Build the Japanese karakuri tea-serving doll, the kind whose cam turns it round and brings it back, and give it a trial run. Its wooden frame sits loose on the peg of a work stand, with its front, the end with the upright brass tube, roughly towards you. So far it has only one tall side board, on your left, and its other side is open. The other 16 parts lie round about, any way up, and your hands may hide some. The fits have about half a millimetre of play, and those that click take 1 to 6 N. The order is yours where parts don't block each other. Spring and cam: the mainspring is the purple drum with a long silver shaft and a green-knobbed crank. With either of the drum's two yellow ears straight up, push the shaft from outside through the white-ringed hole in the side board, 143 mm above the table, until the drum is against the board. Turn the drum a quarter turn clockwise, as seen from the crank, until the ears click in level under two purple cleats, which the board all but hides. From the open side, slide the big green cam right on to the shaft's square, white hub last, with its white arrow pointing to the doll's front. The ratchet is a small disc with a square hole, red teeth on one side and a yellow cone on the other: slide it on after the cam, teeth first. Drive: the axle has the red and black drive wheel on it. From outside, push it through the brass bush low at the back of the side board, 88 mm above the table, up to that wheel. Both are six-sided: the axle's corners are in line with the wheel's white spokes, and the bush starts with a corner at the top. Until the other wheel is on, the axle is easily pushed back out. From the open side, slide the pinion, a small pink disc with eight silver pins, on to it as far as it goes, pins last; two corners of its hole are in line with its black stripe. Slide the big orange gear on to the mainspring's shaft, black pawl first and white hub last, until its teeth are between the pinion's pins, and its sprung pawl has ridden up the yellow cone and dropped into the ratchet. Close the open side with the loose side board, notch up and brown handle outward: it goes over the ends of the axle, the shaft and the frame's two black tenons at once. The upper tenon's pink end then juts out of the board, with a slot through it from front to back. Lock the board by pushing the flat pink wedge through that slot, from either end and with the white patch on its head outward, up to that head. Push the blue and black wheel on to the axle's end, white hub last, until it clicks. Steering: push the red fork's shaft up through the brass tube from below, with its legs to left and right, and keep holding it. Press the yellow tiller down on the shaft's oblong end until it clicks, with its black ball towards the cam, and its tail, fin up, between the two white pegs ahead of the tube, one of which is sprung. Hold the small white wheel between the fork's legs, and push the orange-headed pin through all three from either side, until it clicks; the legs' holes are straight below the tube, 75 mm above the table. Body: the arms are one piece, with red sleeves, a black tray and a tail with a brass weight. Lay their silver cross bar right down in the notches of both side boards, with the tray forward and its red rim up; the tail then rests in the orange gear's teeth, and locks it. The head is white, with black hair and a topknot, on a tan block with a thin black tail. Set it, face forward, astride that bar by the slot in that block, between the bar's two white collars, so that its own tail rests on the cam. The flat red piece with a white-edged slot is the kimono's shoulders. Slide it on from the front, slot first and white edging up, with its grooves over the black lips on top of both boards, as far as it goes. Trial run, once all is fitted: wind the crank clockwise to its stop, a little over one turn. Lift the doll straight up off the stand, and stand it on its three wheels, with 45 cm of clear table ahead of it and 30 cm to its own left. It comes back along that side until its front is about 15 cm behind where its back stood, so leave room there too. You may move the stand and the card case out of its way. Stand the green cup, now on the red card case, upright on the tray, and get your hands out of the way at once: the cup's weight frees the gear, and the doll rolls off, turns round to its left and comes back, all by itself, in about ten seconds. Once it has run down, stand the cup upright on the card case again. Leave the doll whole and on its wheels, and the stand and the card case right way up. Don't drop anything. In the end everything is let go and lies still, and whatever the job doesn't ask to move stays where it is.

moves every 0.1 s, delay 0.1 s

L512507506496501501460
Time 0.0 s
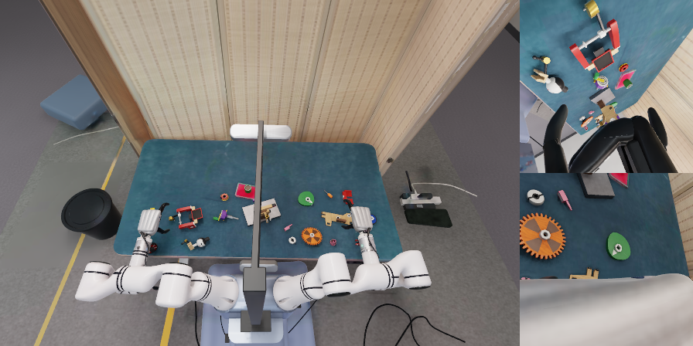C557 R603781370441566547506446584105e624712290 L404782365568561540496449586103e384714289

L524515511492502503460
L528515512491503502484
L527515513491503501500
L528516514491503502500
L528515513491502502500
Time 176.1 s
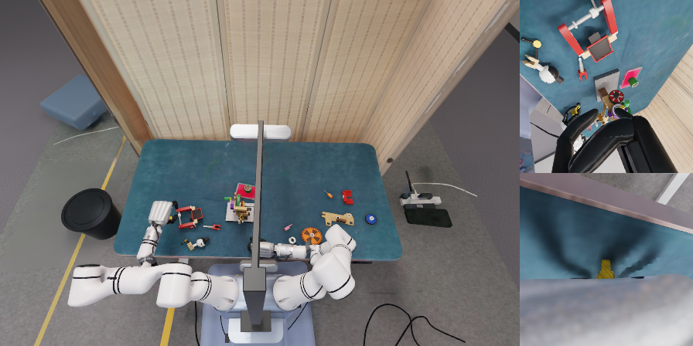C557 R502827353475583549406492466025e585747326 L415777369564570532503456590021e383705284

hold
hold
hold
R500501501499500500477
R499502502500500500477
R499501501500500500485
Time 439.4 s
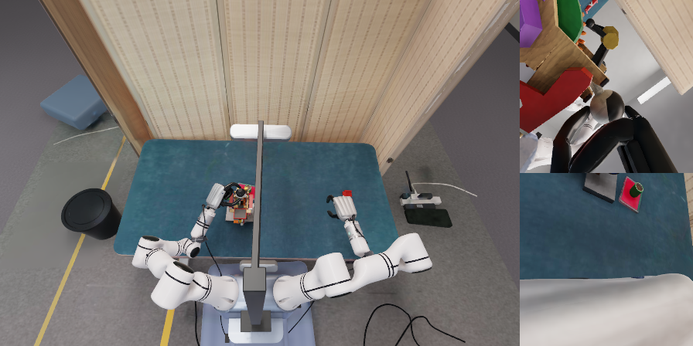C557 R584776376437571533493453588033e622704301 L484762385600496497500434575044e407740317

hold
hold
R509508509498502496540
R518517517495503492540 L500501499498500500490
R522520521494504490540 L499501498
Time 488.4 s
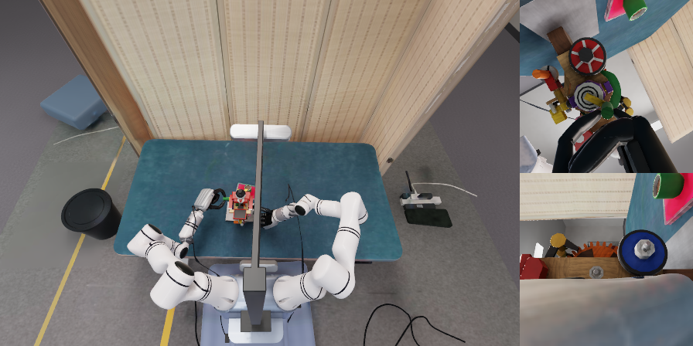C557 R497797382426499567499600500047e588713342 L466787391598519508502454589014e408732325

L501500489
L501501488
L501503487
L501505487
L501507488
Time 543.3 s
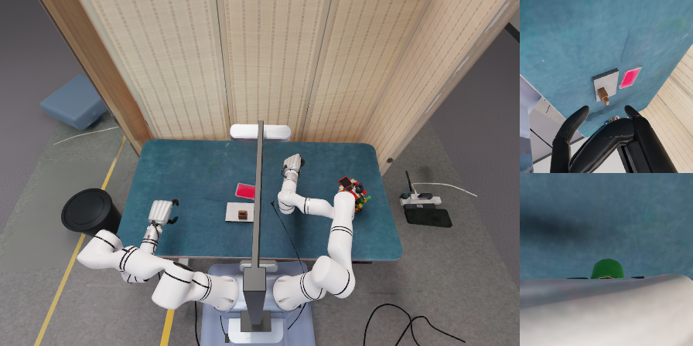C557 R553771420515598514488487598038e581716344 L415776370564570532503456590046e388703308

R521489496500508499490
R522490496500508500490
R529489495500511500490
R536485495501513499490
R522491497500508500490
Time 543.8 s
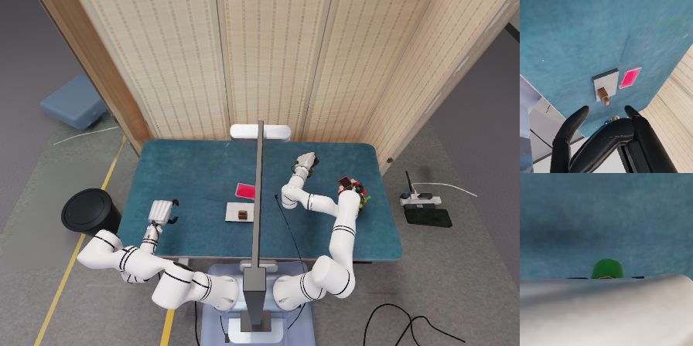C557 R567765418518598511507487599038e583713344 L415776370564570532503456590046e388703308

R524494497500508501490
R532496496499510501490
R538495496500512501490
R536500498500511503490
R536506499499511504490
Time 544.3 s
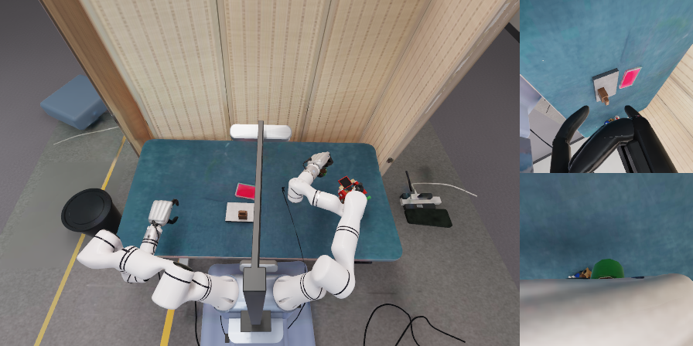C557 R584763416516598508526488596038e588711342 L415776370564570532503456590046e388703308

R537508499499510504490
R535510500499509504490
R535512500499509505490
R532512501499508505490e511508493
R524507501499506503490e507507495
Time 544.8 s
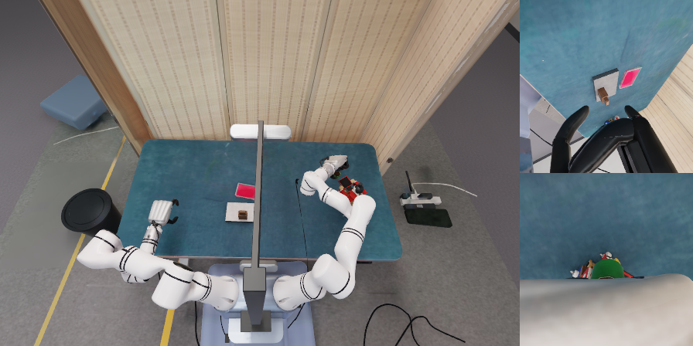C557 R600769416510599503540493591038e593712339 L415776370564570532503456590046e388703308

R518507501500505503490
R517508501500504503490
R518508499499504502490
R514505499499503502490
R511504500500503502490
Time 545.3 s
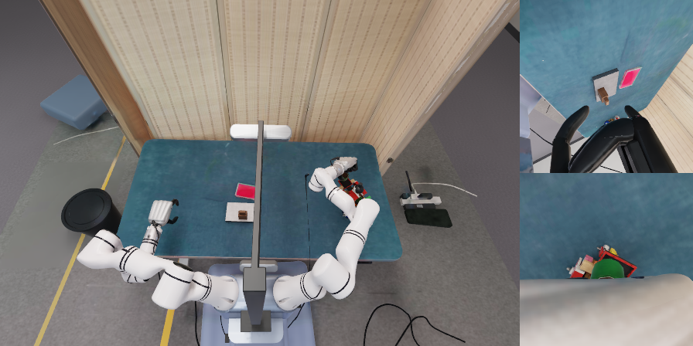C557 R609773416504600502548496587038e596715337 L415776370564570532503456590046e388703308

R510502500
R508502500500502501490
R508502500
R508502500499502501490
R508502500
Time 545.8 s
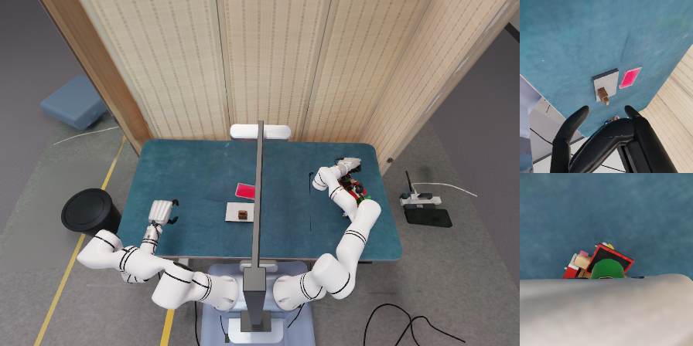C557 R613775416502600501552498586038e596715337 L415776370564570532503456590046e388703308

R505501500
R503501500
R502500500
hold
hold
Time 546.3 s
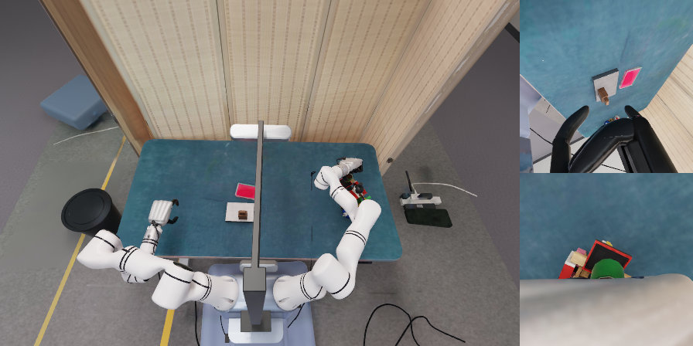C557 R614775416502600501552498585038e596715336 L415776370564570532503456590046e388703308

hold
R501504499
R501508499
R500507499
R500506500
R501506500
R500506499
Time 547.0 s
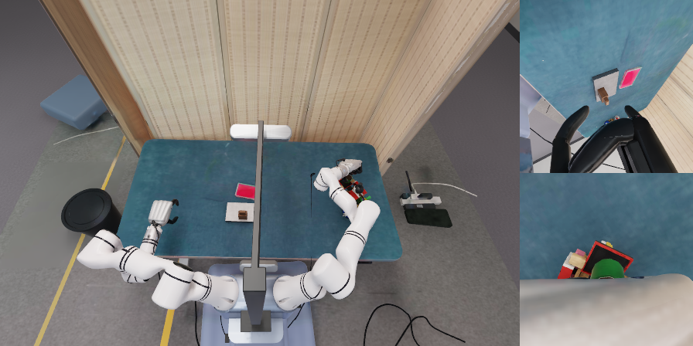C557 R614778416502600501552498585038e596717336 L415776370564570532503456590046e388703308

R501505500
R501506500
R501506500
R501505499
R500503500
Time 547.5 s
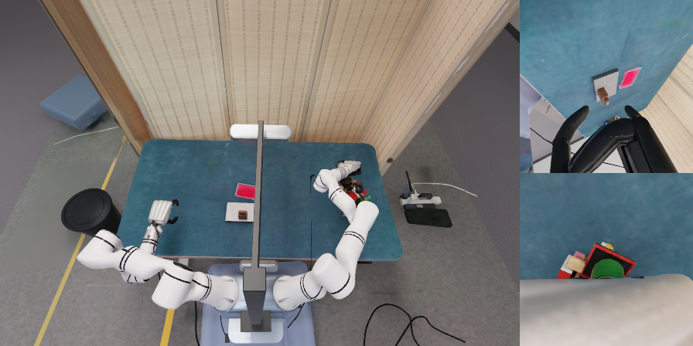C557 R615781416502600501552498585038e596718336 L415776370564570532503456590047e388703308

hold
hold
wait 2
R500500500500501500536
R500500500500501500536
R500496499500500500526
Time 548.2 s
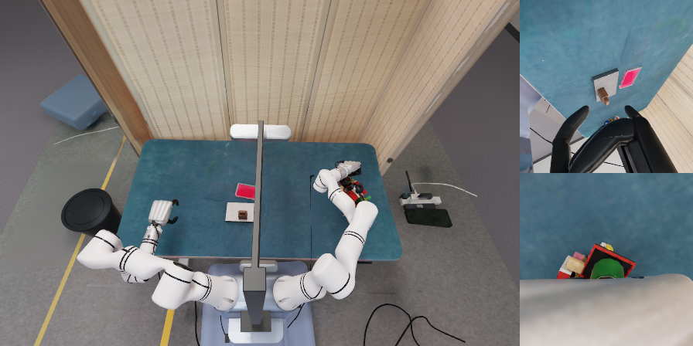C557 R615781416502600501552498585060e595718337 L415776370564570532503456590047e388703308

R500494499500500500507
R499478501
R497464503
R497449506
R496446504
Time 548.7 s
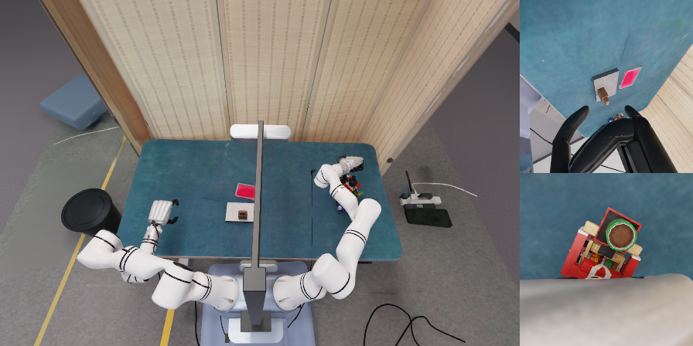C557 R614767417503600501552498585063e596711337 L415776370564570532503456590047e388703308

R498447502
R499451499
R501462496
R501470495
R500486496
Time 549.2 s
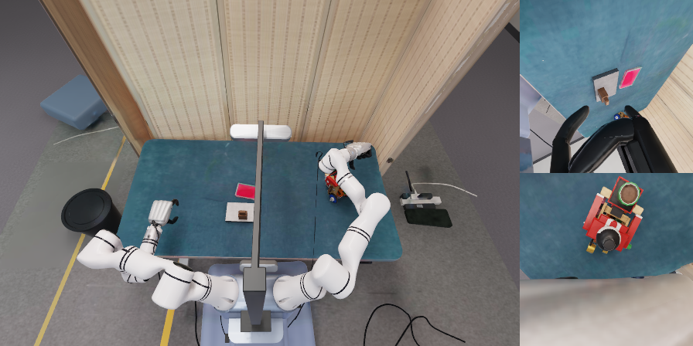C557 R615745416502600501552498585063e597700337 L415776370564570532503456590047e388703308

R499495499
hold
hold
hold
hold
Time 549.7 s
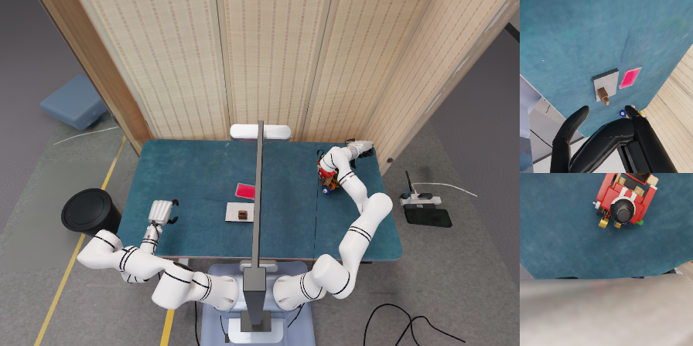C557 R615743416502600502552497585063e597698337 L415776370564570532503456590047e388703308

hold
hold
hold
hold
hold
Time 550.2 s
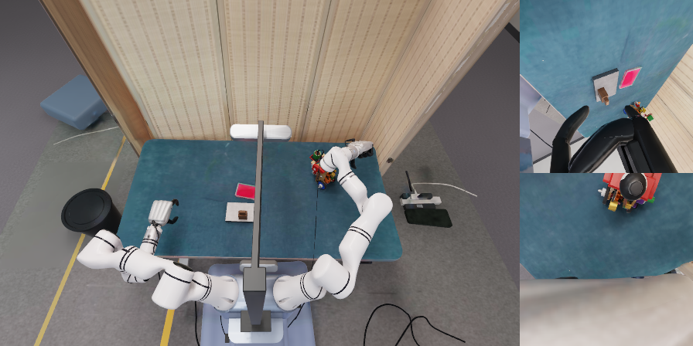C557 R615744416502600501552498585063e597698337 L415776370564570532503456590047e388703308

hold
hold
hold
hold
hold
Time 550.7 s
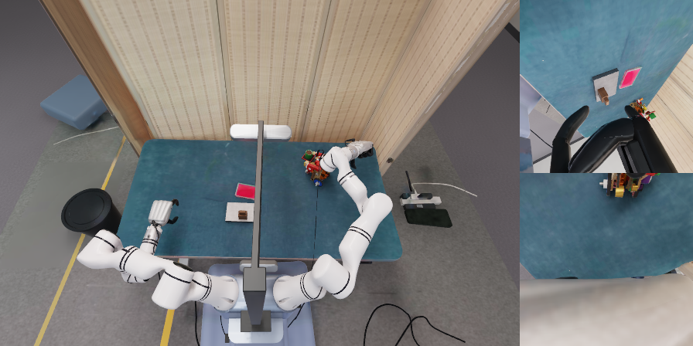C557 R615744416502600501552498585063e597698337 L415776370564570532503456590047e388703308

hold
hold
hold
hold
hold
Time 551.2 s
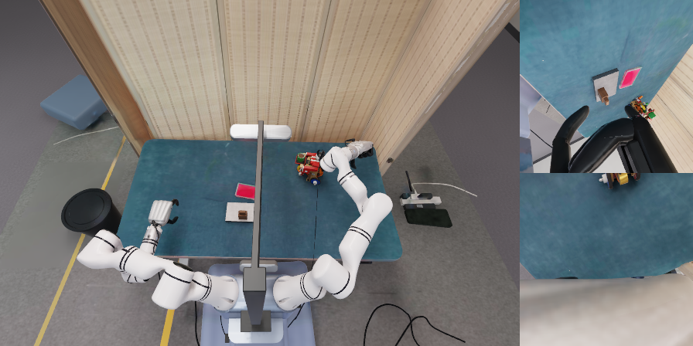C557 R615744416502600501552498585063e597698337 L415776370564570532503456590047e388703308

hold
hold
hold
hold
hold
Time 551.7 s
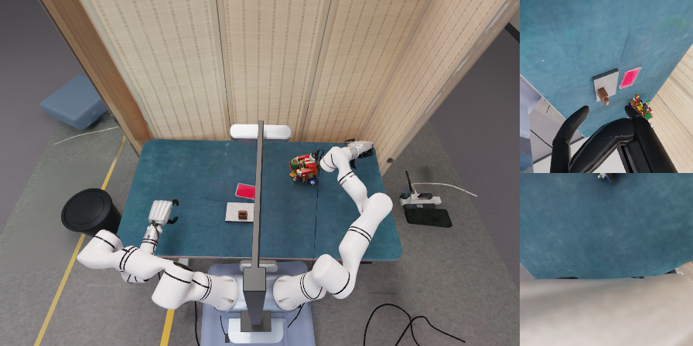C557 R615744416502600501552498585063e597698337 L415776370564570532503456590047e388703308

hold
hold
hold
hold
hold
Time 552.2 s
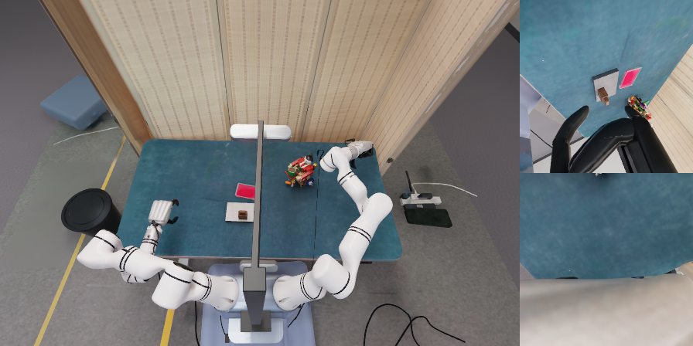C557 R615744416502600501552498585063e598698336 L415776370564570532503456590047e388703308

hold
hold
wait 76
R501500485500493502494
R502500471499486503494
R503499477500490502500
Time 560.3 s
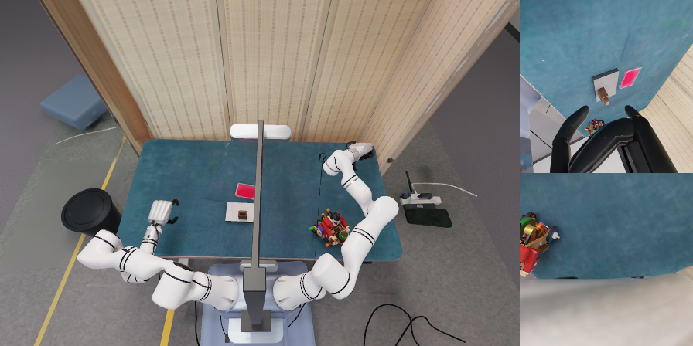C557 R615744411500600501547499588064e603697332 L415776370564570532503456590047e388703308

R499499479500489503500
R500500470500485504500
R502499477500489502500
R498500478500488502500
R499500471500485503500
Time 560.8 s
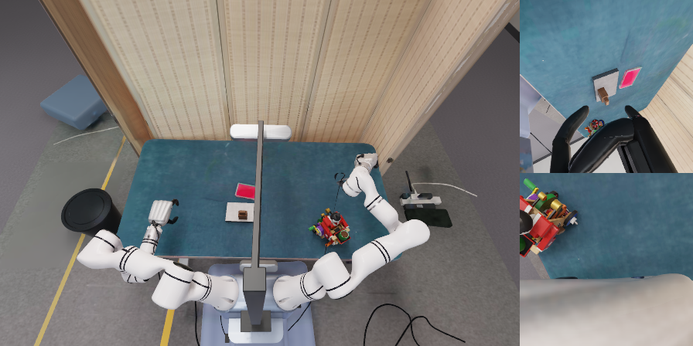C557 R616744398495600499527502596064e617694312 L415776370564570532503456590047e388703308

R502500477500490502500
R499499479501489503500
R499502471500485503500
R501502477500490502500
R497503479501490502500
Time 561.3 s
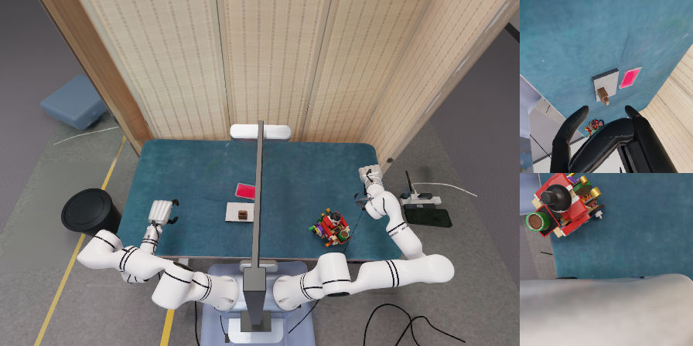C557 R617746383491600496504504600064e623693285 L415776370564570532503456590047e388703308

R498506471501486502500
R499507476501490503500
R497506479502490503500
R496510472501486501500
R498509475501491503500
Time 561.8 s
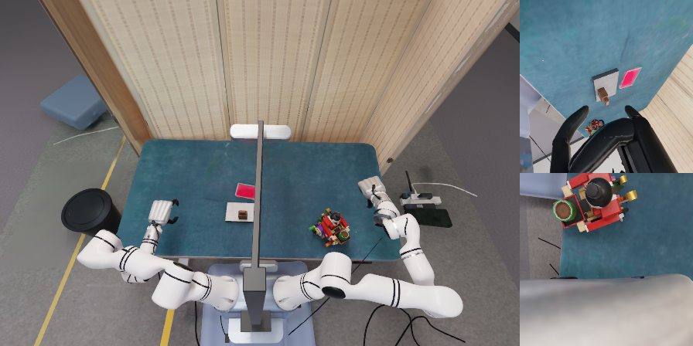C557 R617751369493600494478505598064e620696265 L415776370564570532503456590047e388703308

R497508476502491503500
R499511472501488502500
R499511475500492504500
R496512476501490503500
R495515472501484501500
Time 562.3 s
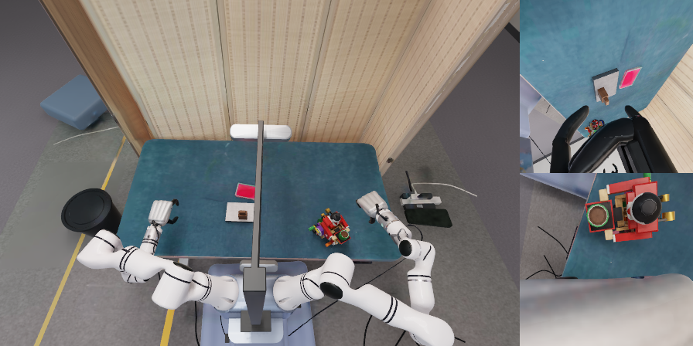C557 R615755357493600494460502592064e615707252 L415776370564570532503456590047e388703308

R490519475501483502500
R488519483502484501500
R484520490502483500500
R483520495502483500500
R483519496501485500500
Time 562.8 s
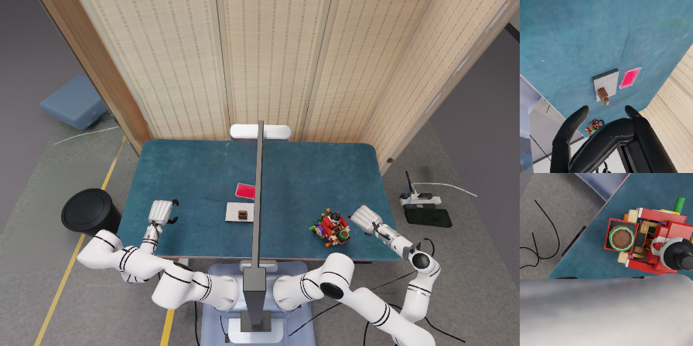C557 R608766348497600497430500572064e611724251 L415776370564570532503456590047e388703308

R486516497501488500500
R489513498501490500500
R493508499500494501500
R495506499500495500500
R495507499501495500500
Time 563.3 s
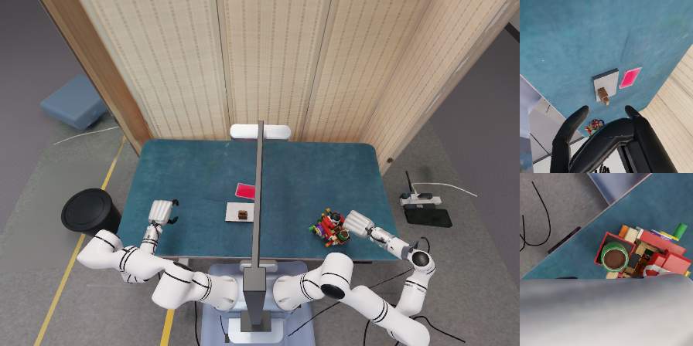C557 R604771348499600498419500559064e611729255 L415776370564570532503456590047e388703308

R494508498501495500500
R494507499501495500500
R495506499500495500500
R496506499500496500500
R496506499500496500500
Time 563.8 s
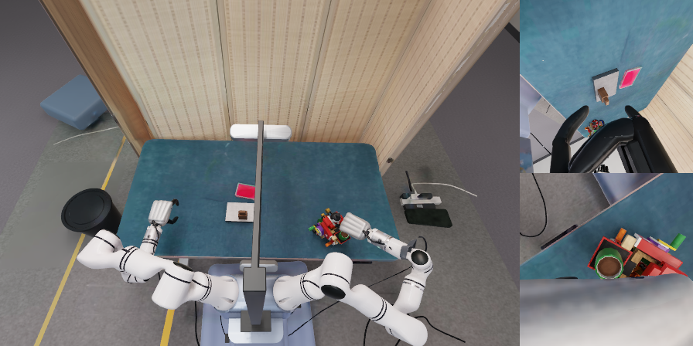C557 R601774347500600500414500552064e612731257 L415776370564570532503456590047e388703308

R497504499
R499502499
hold
hold
R500510500
R501516500
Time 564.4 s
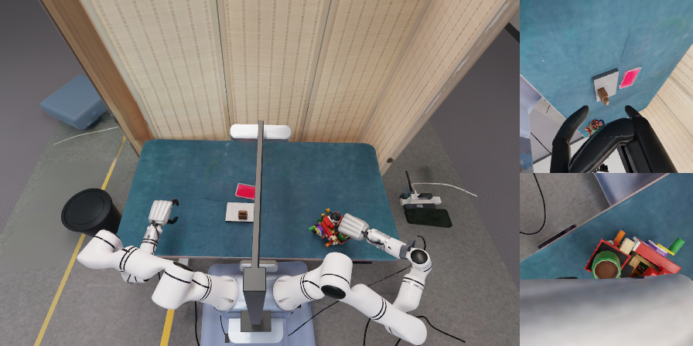C557 R600776347500600500413500550064e611732258 L415776370564570532503456590047e388703308

R500515500
R500512500
R500510500
R500509500
R499508500
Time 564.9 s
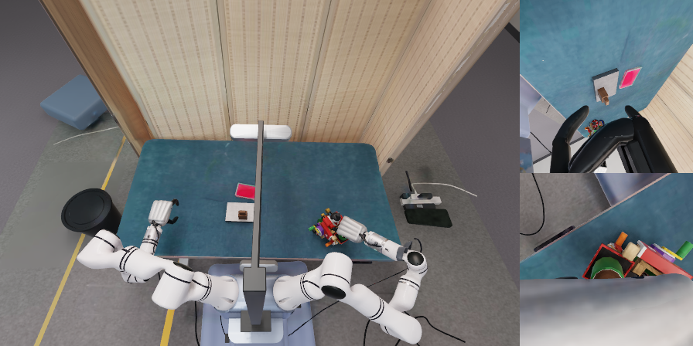C557 R600782347500600500413500550064e610735258 L415776370564570532503456590047e388703308

R500507500
R500506500
R500504500
R500503500
R500502500500500500486
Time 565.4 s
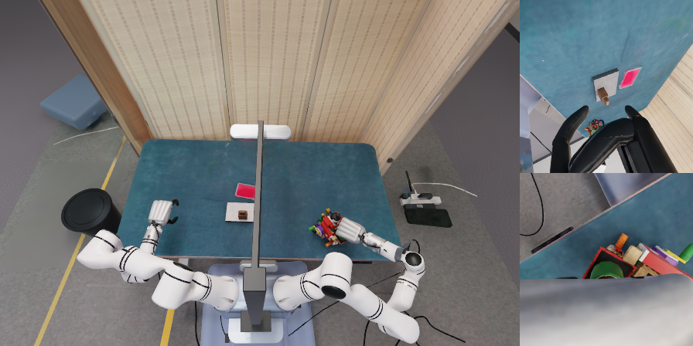C557 R600785347500600500413500550064e609737259 L415776370564570532503456590047e388703308

R500501500500500500486
hold
hold
hold
hold
R500501500500500500460
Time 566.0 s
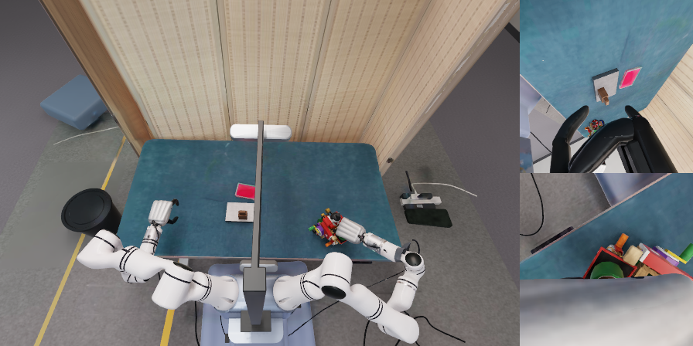C557 R600786347500600500413500550049e609737259 L415776370564570532503456590047e388703308

R500503500500500500460
R500502500500500500467
R500502499500500500467
R500502499500500500467
hold
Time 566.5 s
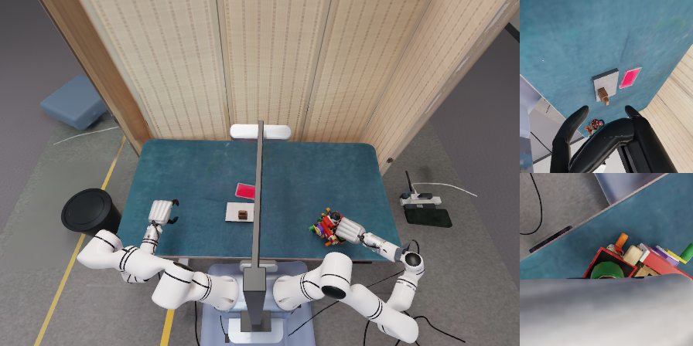C557 R600786348499600501413499550038e609737259 L415776370564570532503456590047e388703308

R501501499
R501501499
R501501499
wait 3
R499489499
R498476499498500500490
R489471501497500500490
R480475502495501501490
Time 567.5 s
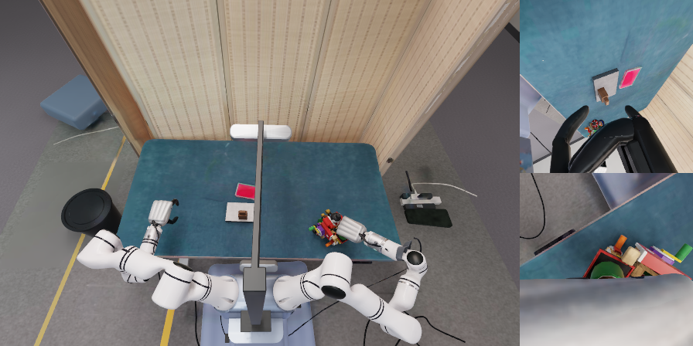C557 R599781346498600497414500551038e610734259 L415776370564570532503456590047e388703308

R471482502493502501490
R467487503491502501490
R471491502493500501490
R471495505495500500490
R467497506493502501490
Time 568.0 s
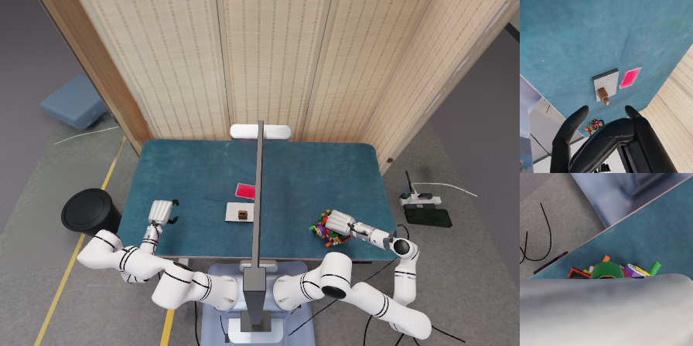C557 R585774347495598481416506554038e615728261 L415776370564570532503456590047e388703308

R463496507493501501490
R465499511495501501490
R465500514497500500490
R465500514497500500490
R466501516498500500490
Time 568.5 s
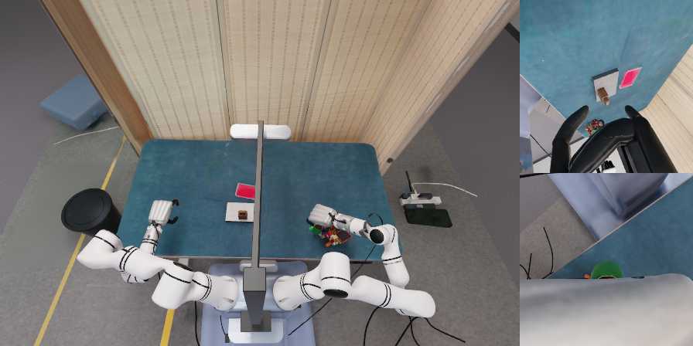C557 R568775352491595469419511557038e620725273 L415776370564570532503456590047e388703308

R468503518
R468503519500499500490
R477501512
R477500512500499500490
R472502516499501500490
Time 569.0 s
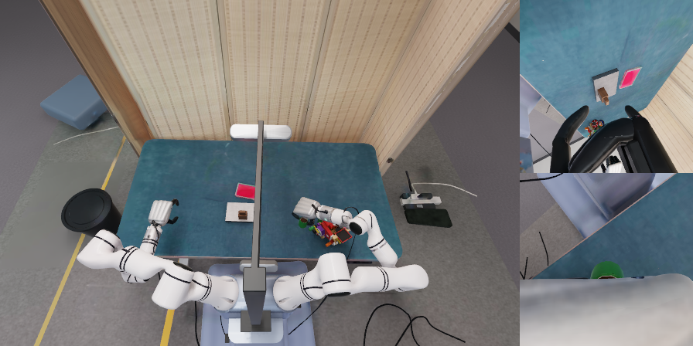C557 R553777360491594466420513558038e620726292 L415776370564570532503456590047e388703308

R467503518499500500490
R479502512
R480503512
R475506517
R469506519500500500490
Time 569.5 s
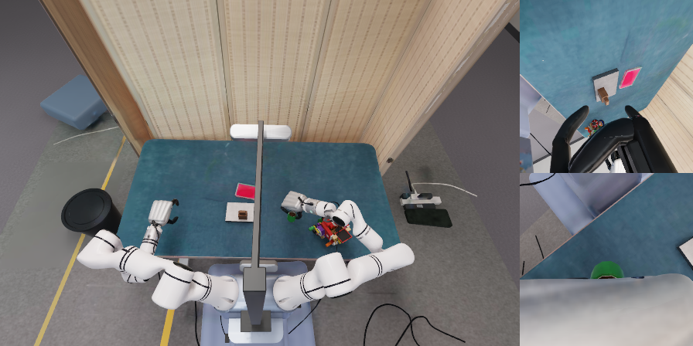C557 R540779369491593465420514558038e615728308 L415776370564570532503456590047e388703308

R480504512
R482506513502499499490
R479510519
R473511522503500500490
R483506514
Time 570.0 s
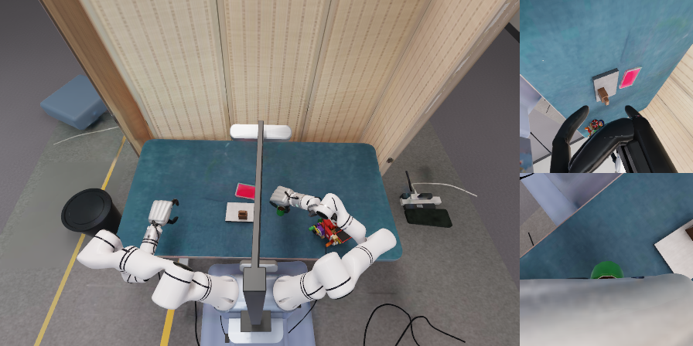C557 R530783377493594467421515559038e607732319 L415776370564570532503456590047e388703308

R484508514503499500490
R481512522504499500490
R477514523505499500490
R485509515504499500490
R484509515504499500490
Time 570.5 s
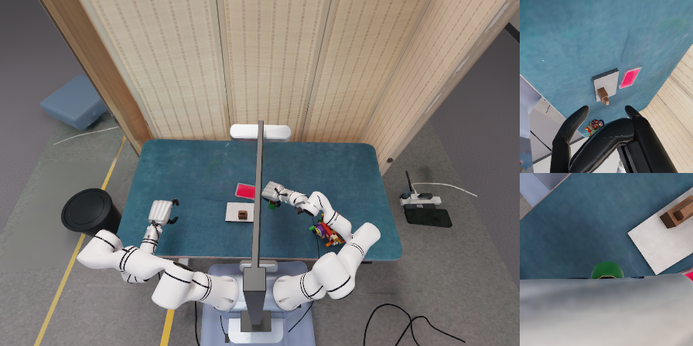C557 R521789387495596474420512559038e597738325 L415776370564570532503456590047e388703308

R481513522505499500490
R477515524505499500490
R486510516503500500490
R485509516504499500490
R482512522506499500490
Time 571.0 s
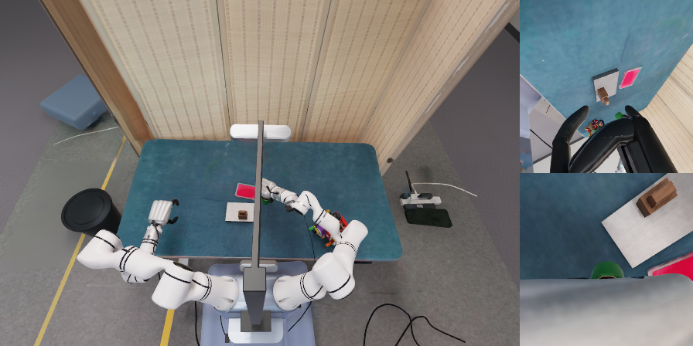C557 R514795397496598481420509560038e589741328 L415776370564570532503456590047e388703308

R477515524506499500490
R485510516503499500490
R485510516503499500490
R482513522505499500490
R478515524506499500490
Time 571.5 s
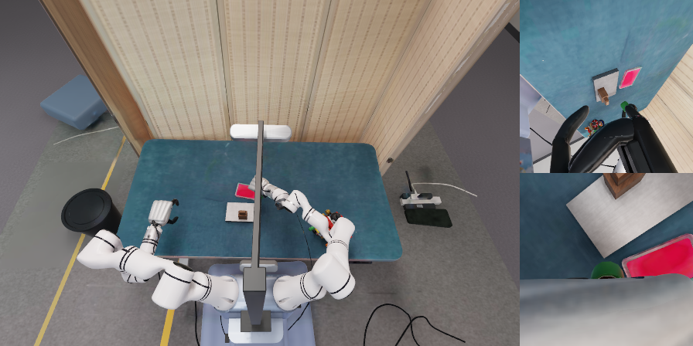C557 R506802407498599489419505559038e579744332 L415776370564570532503456590047e388703308

R486509515504500500490
R489509513503500500490
R488511516504500500490e483495508
R487512514503500500490e482494508
R490510511503498499490
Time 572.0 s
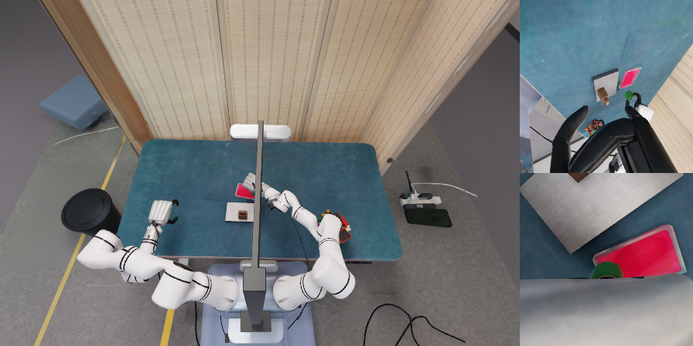C557 R499810417500600497419502559038e568744335 L415776370564570532503456590047e388703308

R493509507
R495508505
R496507503501500501490
R495505503
R495504503
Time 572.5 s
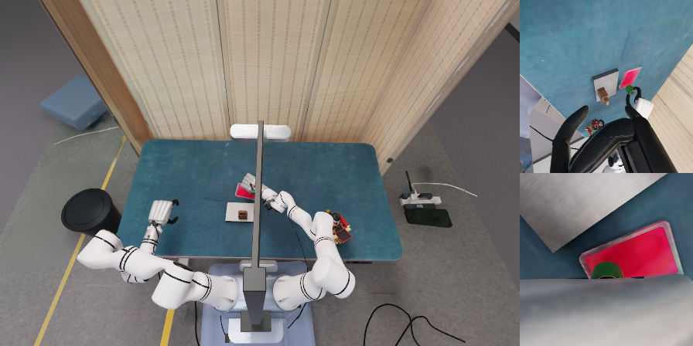C557 R497815419501600499419501558038e562743336 L415776370564570532503456590047e388703308

R496504503
R496505502501500501490
R496503502
R497500501
R497498501
